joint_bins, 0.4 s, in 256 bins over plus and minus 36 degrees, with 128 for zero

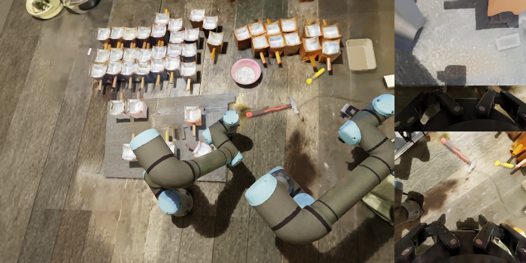R joints 40 -108 111 -93 -90 80, 329 -494 283, 0 0 -100, 77 -64 0, 88. L joints 37 -74 124 -138 -89 39, 388 30 4, 0 6 -100, 100 -2 0, 87. Camera 1 -2 1441, 27 15 -95, 4 -99 -14

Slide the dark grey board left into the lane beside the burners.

128 128 128 128 128 128 255 134 122 136 125 128 134 255
